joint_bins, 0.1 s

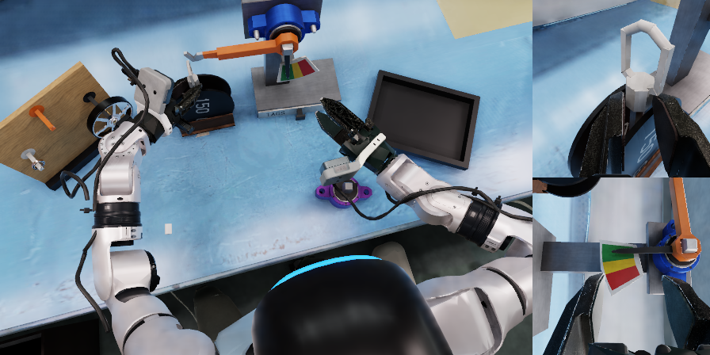R joints -17 -72 39 -27 -29 12 -19, 325 -112 173, 84 54 1, -1 0 100, 42. L joints -51 33 -14 27 -29 23 -38, 436 91 142, 67 -68 -30, -70 -71 3, 18. Camera 80 40 720, 27 -6 -96, -23 -97 0

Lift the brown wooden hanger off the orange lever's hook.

128 128 128 128 128 128 128 129 128 127 127 132 129 124 127 0
